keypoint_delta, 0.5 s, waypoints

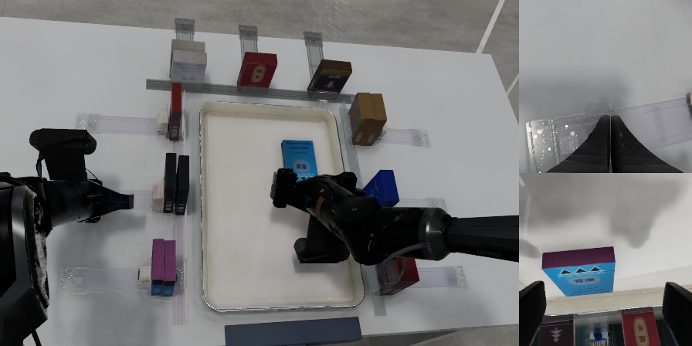R 213 669 350, -13 74 66, -99 -9 -9, 79. L -95 702 311, 27 84 48, 96 -27 -8, 0. Camera 719, 19 87 46, 98 -21 0

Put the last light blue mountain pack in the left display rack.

R508511506509487508517504508 L501505494498504494498503494
